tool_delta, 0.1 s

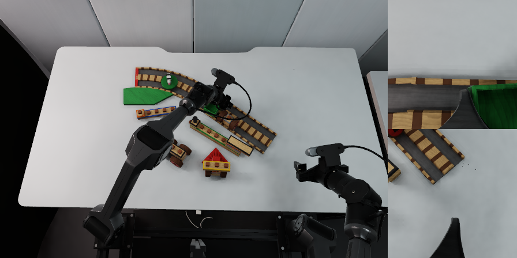R 354 783 195, -10 82 56, 99 1 15, 74. L 99 911 497, 28 87 41, 82 0 -57, 52. Camera 954, 0 93 37, 100 0 0

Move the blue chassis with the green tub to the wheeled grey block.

R500500500500500500499 L501490477499495503484
